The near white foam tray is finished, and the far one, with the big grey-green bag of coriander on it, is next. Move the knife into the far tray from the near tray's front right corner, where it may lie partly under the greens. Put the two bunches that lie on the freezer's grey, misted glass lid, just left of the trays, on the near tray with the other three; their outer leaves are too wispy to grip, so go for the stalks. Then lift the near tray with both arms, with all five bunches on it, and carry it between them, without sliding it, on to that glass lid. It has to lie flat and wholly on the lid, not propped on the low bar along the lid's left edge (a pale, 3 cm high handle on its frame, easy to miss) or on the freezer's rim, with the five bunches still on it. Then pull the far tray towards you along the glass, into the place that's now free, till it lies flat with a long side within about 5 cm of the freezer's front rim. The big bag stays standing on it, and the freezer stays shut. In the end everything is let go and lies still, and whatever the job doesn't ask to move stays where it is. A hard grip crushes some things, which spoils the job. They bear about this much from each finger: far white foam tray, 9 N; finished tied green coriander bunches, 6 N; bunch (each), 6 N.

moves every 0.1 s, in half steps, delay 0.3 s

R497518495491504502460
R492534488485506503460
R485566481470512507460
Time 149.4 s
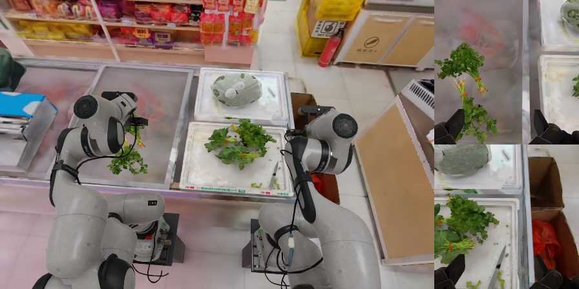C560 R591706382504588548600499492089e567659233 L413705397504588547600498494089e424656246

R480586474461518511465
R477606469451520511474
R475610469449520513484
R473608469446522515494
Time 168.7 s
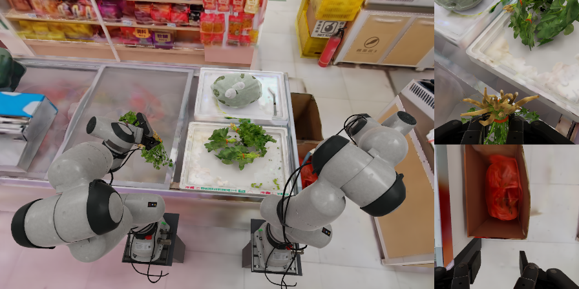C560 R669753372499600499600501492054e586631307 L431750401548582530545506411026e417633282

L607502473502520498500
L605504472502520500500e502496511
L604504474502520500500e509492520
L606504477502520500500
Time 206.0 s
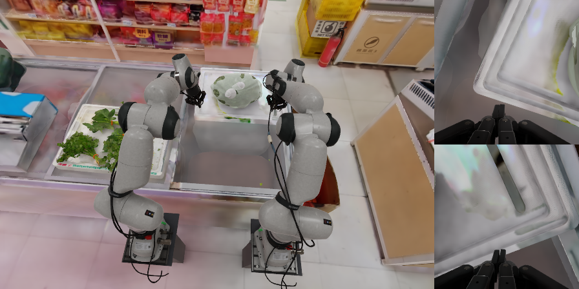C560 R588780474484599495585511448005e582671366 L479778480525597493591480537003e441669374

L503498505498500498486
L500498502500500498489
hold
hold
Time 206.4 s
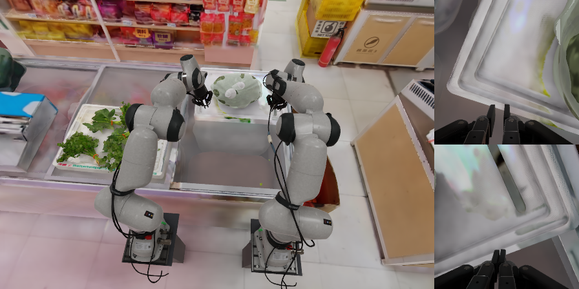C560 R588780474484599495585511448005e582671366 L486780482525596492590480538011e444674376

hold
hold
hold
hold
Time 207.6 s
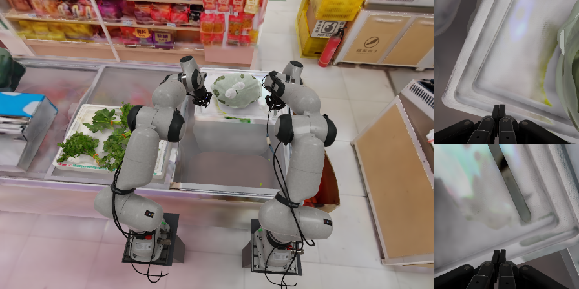C560 R587786479483598496585512449005e583678370 L486786486526596493590479538005e443681380

R502540502 L502542502
R499526492 L499528492
R499512484 L499510486502500500492
R500498480 L498498479500500500486
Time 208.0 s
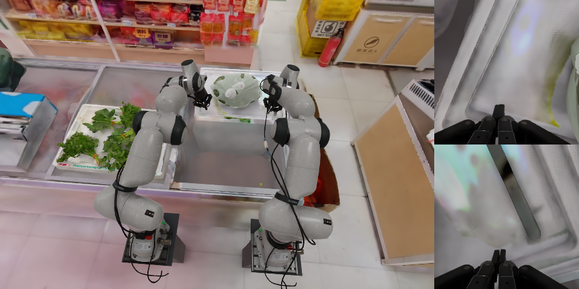C560 R586796482483598495585512448005e583688373 L486796490526596492590479538008e443693383

R500496480 L498498477500500500489
R500500478 L500504480
R499502473 L498504475
R499502463 L498504465
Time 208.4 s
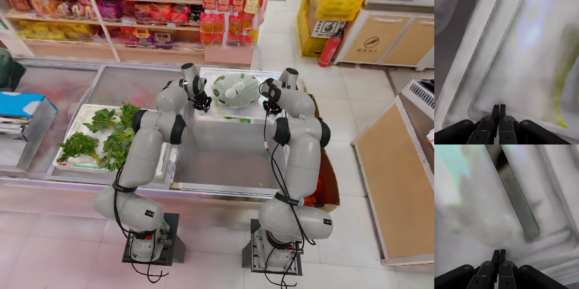C560 R586799479483599495585512448005e582686373 L485798487526596492590479539005e444690383

R499502463 L497502463
R498502457 L495502458
R496502455 L496502457
R497502451 L494504454
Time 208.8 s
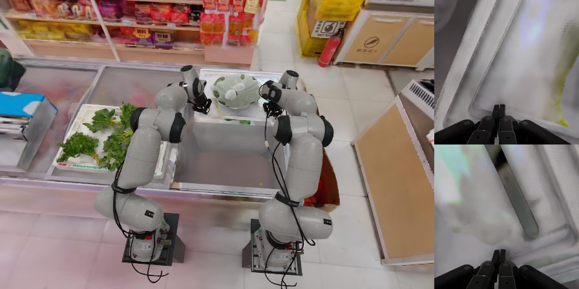C560 R586798475484599496585512448005e582680370 L485798482526596492590479538005e444684381

R496502453 L496504457
R496500453 L496502457
R497502451 L494502454
R496500453498498500495 L494504454
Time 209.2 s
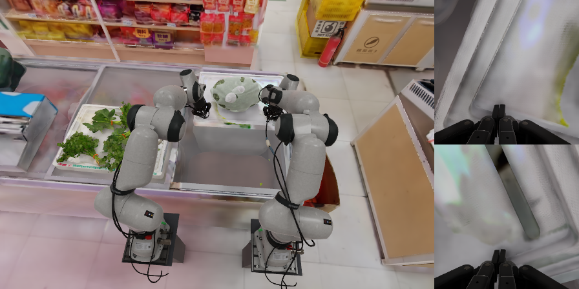C560 R585798467484599496585512448005e582673367 L484798475526596492590479538005e444676377

R496500453498498500514 L494502454
R497500459 L495502460
R496502465 L496502465
R500502478498500500493 L497504481
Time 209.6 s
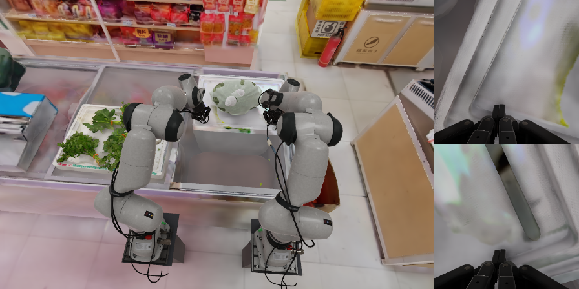C560 R584798459484599495585511449003e582666363 L484798466526596492590479538005e444669373

R502502488498500500486 L499502494
R501502494500500500488
hold
hold
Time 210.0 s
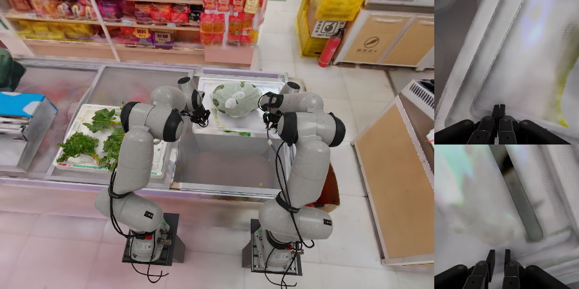C560 R584798454484599494585511449012e581663361 L483798461526596492590479538005e444666371

hold
hold
hold
hold
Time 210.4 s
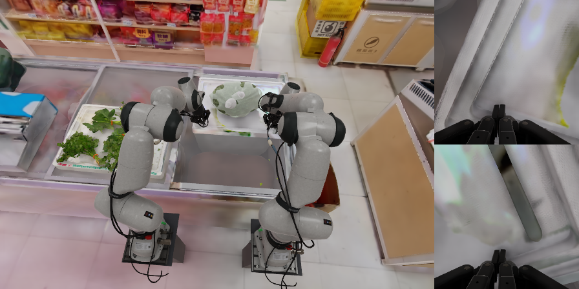C560 R584799453484599495585511449005e581663361 L483798461526596492590479538005e444666371

hold
hold
R499498492498502502495 L498504489
R499498484498502502514 L495504481
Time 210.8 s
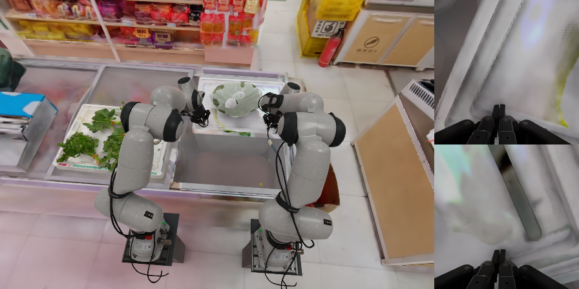C560 R584799453484599495585511449005e581663361 L483798461526596492590479538005e444665371

R498498467 L494504466
R495500458 L493500460
R496502453498500500493 L495496458
R498502455498500500486 L497496463
R497500459498500500488 L497496461
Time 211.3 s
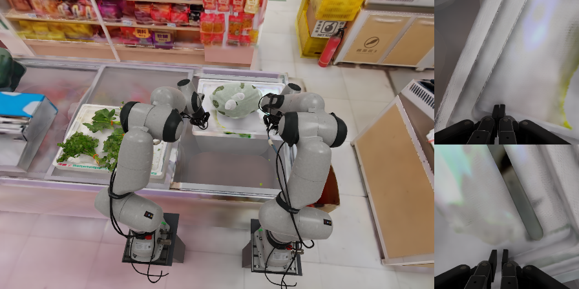C560 R583798450483598494585512448016e581661359 L482799457525596491590480538005e444664370

R493500460 L497498461
R493502458 L495498460
R494502456 L497498461
R496502455498500502500 L497498461
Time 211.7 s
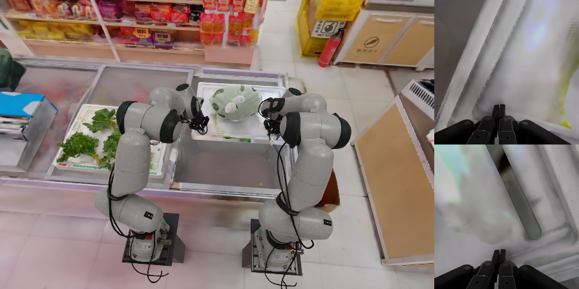C560 R583798441484598494585511448005e581656355 L482799449525596491590480538005e443659366

R496500457 L497496463
R495500458496500501495 L497496463500500502495
R493502458496500499514 L495498460500500502514
R494502456 L497498461
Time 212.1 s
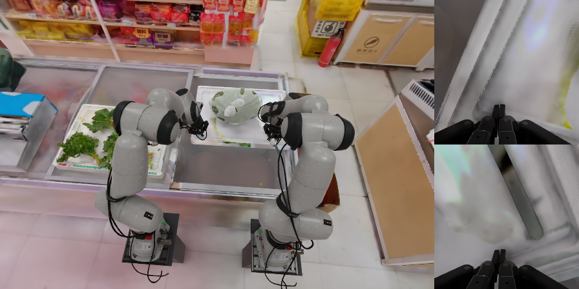C560 R582798433483598493585511448005e580652351 L481799440525596491590480538005e442655362

R496500457 L495496460
R496500455498500500493 L495496460500500500492
R496502457498500502486 L495498462502500500486
R495502458498500502488 L497498463502500498489
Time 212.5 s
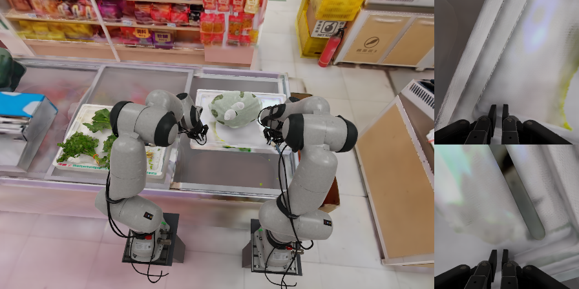C560 R581798425483598492585510448016e580649348 L480798432525596491590481539016e442651359

R493502458 L499498461
R493500458496500499500 L497498459
R494500456 L497498463
R496502457 L495498460
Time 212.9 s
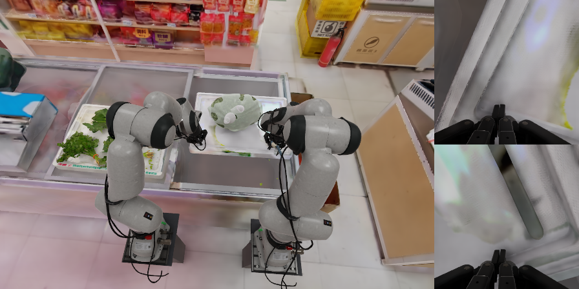C560 R580798417483598491585510447005e579646344 L479798424525596491590480539004e441648355

R496502457498500502495 L495496462
R496500457496500501514 L495496462
R495500458 L497498461
R493500458 L497498461500500500495
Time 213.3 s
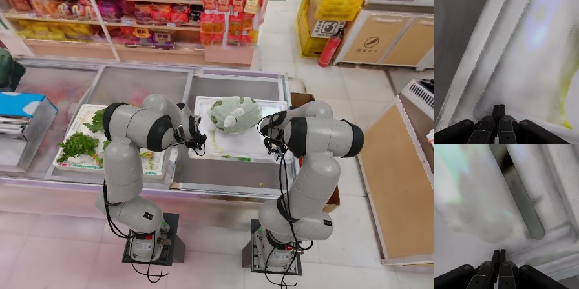C560 R579798408483598489584509447005e578643340 L478798416525596491590480539004e440645351

R496502455496500499494 L497498463500500500514
R496502457496500501486 L496496465
R495500458496500501488 L497498463
R495498460 L495498458500502500492
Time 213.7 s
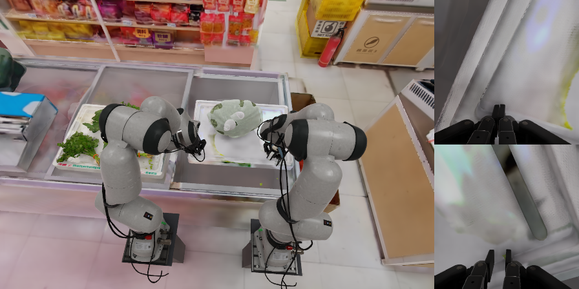C560 R579798400483598488584508447018e578640337 L478798408525596490590480539004e439642348

R495498458 L493498458500502502486
R495500458498498500500 L495498462500500500489
R494502456496498501500 L499496463
R496502457496500501495 L497498463
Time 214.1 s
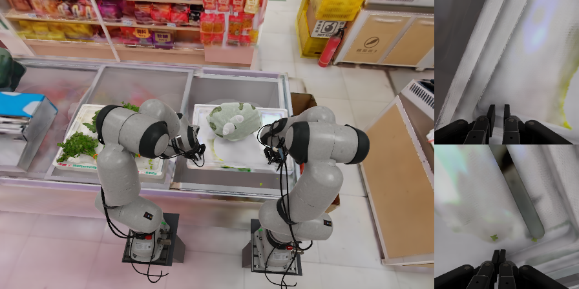C560 R578797392483597486584507447005e577638333 L477798400525596489590481538011e439640344

R496502457496500501514 L495498462
R496500457 L495498462
R493500458496500499500 L495498462
R496500457496500499494 L497496463
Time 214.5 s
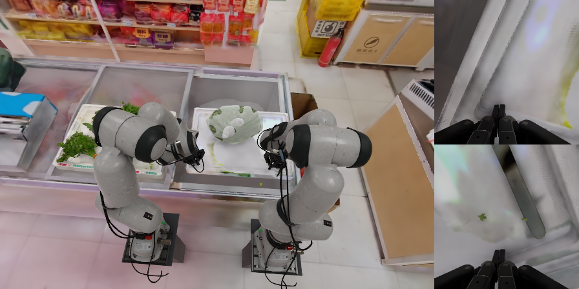C560 R577798384482597484584507447003e576636329 L476798392525596489590481539005e438638340

R496500457496500499486 L497496463
R495500458496500501488 L497498463
R495500458 L495500460
R495500460496500501500 L495498462500500502495
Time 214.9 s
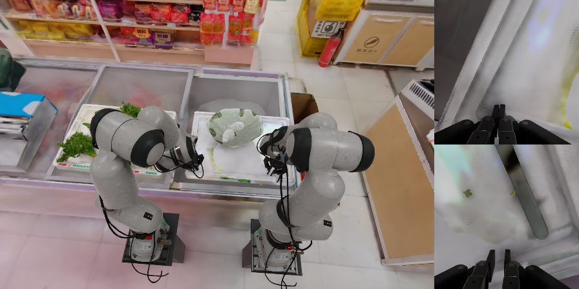C560 R576797375482597482584505447012e575635325 L475798384525596489590481539005e438636337

R496500457 L495498460500502502514
R496500457494500499500 L495498460
R496500457 L497498463
R496500467 L494498468502500500492
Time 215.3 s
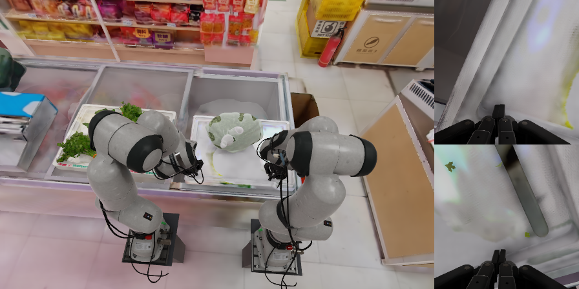C560 R575797368482596480584505446005e575633321 L474798376525596488590481538003e437635333

R496500475498500500495 L496498477500500500486
R496500487498500502514 L498498491500500500489
R497500493
L502498502
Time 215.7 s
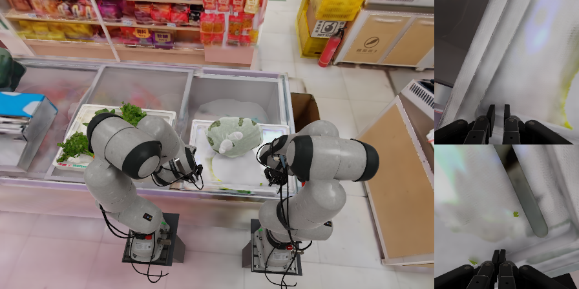C560 R575797360482596478584503446004e574632318 L474798369525596488590481538011e437634329

R499502496498500500494 L501498504
R499502494498500500486 L501498504
R501502496498500500488 L501498504
hold
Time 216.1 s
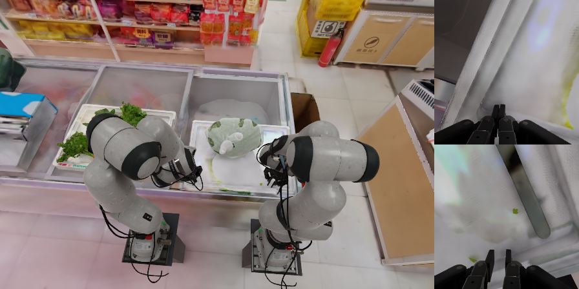C560 R575797360482596478584503446018e574632317 L474798368525596488591481538005e437634329

hold
hold
hold
hold
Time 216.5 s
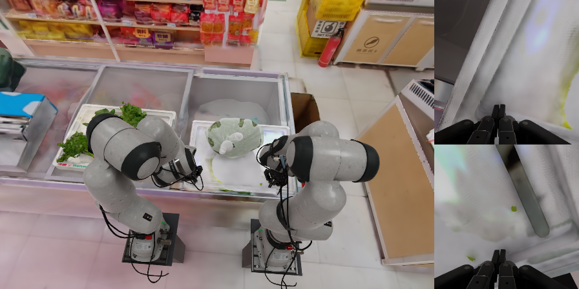C560 R574797359482596477584503446005e574632317 L474798368525596488591481538005e437634328

hold
R500496510 L500496510
R501490518 L501490518
R503466517 L499468518
R507446507 L495448507
R523418508500500500540 L478420510500500500540
R536408513500500500540 L463410516500500500540
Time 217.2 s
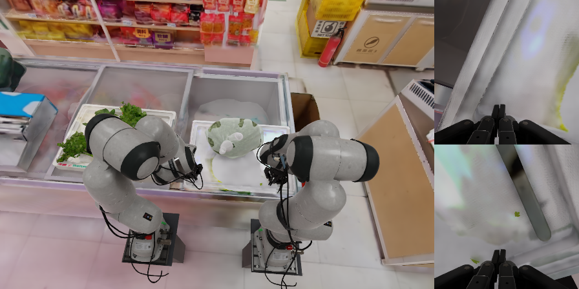C560 R575796362482596477584503446005e573632316 L474796371525596489591481538005e435633326

R557398523500500500540 L444398530498500502540
R568394527500500500540 L435394535498500502540
R572390527498498502540 L432392540498500502540
R570392529498498502540 L434392539498502500540
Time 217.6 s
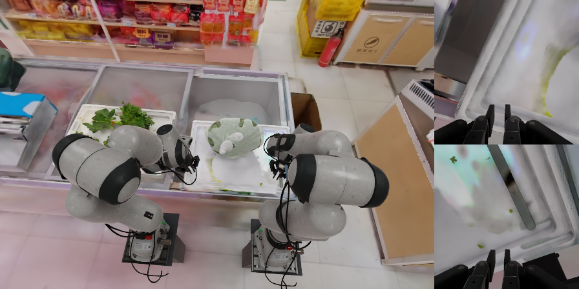C560 R581779365482596477584503446021e571629301 L469779375525596490590481538022e426630308

R562404530500500500540 L443404536498502500540
R555414524500500500537 L447414533498500500533
R536442513500498502528 L466444520498500500524
R523460510500498502519 L477464512498502500514
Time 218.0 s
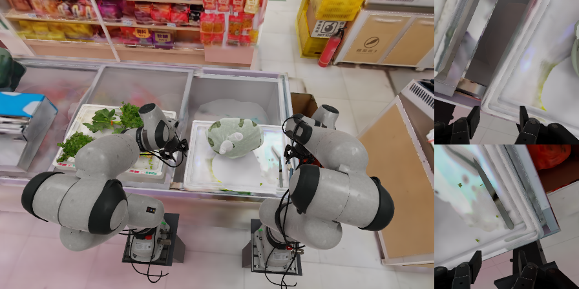C560 R596756371482596477584503446057e570629292 L455756383525596490590481538061e420631289

R507488505500500500510 L491486502498502500505
L496496501
hold
hold
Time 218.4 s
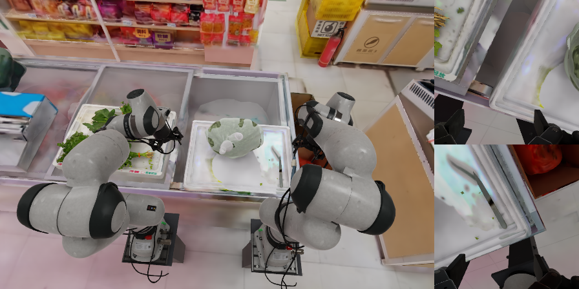C560 R604745374482596477584503446089e570629291 L448745388524596489590481538089e419632286

hold
hold
hold
hold
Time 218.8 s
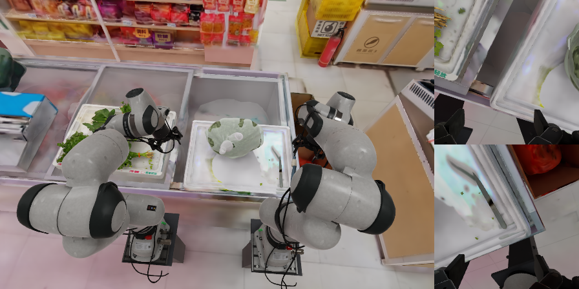C560 R604745374482596477584503446089e570629291 L448745388524596489590482539089e419632286

hold
hold
hold
hold
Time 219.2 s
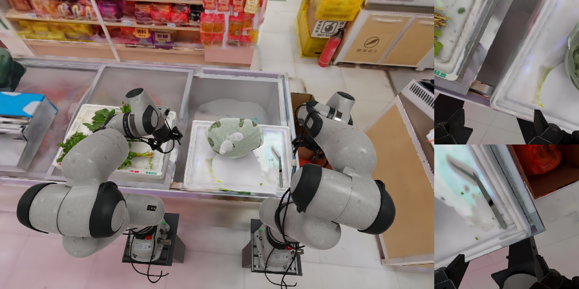C560 R604745375482596477584503446089e570629291 L448745388525596489590482538089e419632286

hold
hold
hold
hold
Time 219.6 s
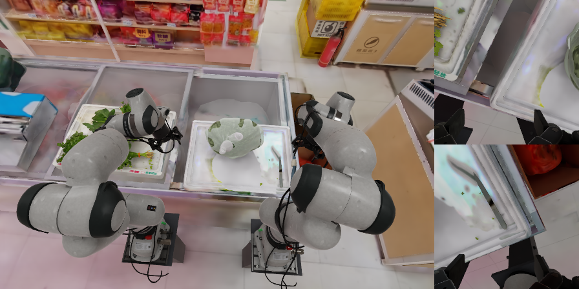C560 R603745375482596477584503446089e570629291 L448745388525596488590481538089e419632286

done
